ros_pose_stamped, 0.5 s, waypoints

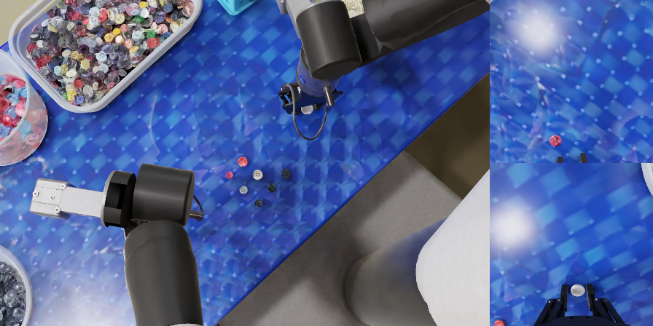R 280 -94 13, 0 0 -100, -57 -82 0, 24. L 293 183 34, 0 0 -100, 56 -83 0, 22. Camera 140 196 953, 15 -17 -97, -73 -68 0
right_pose: {position: {x: 0.2804, y: -0.0939, z: 0.0125}, orientation: {x: 0.954, y: -0.300, z: -0.001, w: 0.000}}
right_gripper: {position: 0.0238}
left_pose: {position: {x: 0.2928, y: 0.1833, z: 0.0337}, orientation: {x: -0.956, y: -0.292, z: 0.001, w: 0.002}}
left_gripper: {position: 0.0223}

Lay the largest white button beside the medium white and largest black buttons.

right_pose: {position: {x: 0.2793, y: -0.0939, z: 0.0117}, orientation: {x: 0.955, y: -0.297, z: -0.001, w: 0.002}}
right_gripper: {position: 0.0096}
left_pose: {position: {x: 0.2951, y: 0.2103, z: 0.0287}, orientation: {x: -0.955, y: -0.295, z: 0.002, w: 0.005}}
left_gripper: {position: 0.0228}
